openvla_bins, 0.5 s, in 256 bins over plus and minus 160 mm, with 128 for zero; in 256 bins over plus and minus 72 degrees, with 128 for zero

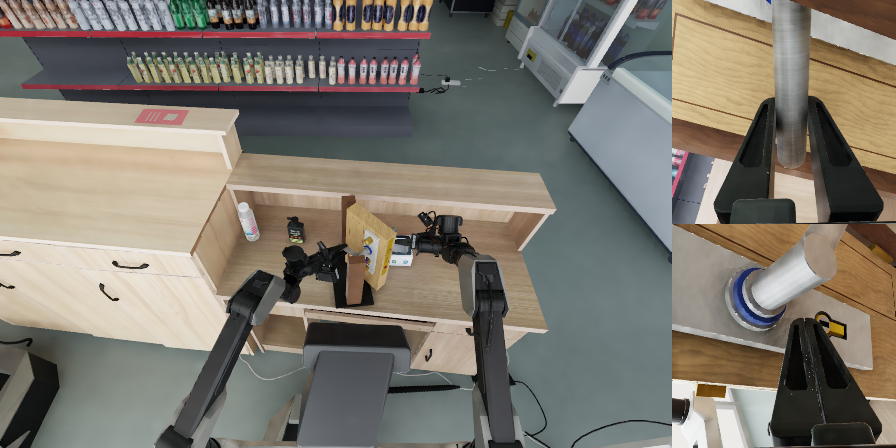R 192 57 999, -90 -7 42, 41 17 90, 0. L 29 81 987, 89 -39 24, 21 81 54, 17. Camera 1013, 0 -65 -76

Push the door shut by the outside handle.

127 128 130 128 127 128 0 127 118 119 149 114 139 0
